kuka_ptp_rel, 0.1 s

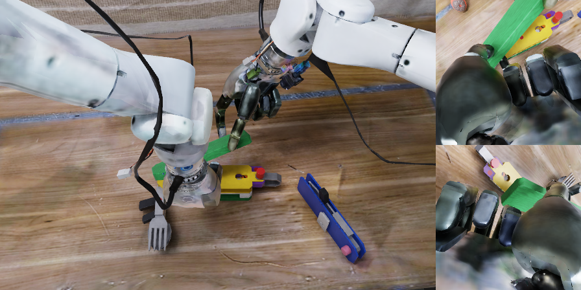R joints 38 -42 -86 -89 21 -31 59, 535 -61 162, -61 28 -74, -78 -8 62, 62, tips -18 -124 248, -16 -198 249, 5 -144 145, 30 -140 147, 46 -147 132. L joints -77 12 139 -111 101 -33 21, 498 33 151, 81 -18 -56, -59 -24 -77, 13, tips -43 152 230, -42 175 229, -22 150 141, 1 149 140, 15 160 128. Camera 29 42 881, 57 -9 -82, -15 -99 0

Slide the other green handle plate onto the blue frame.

R: PTP_REL {A1 0.76, A2 0.75, A3 0.12, A4 2.35, A5 -0.11, A6 1.33, A7 1.26}
R: GRIP(64.9)
L: GRIP(0.0)
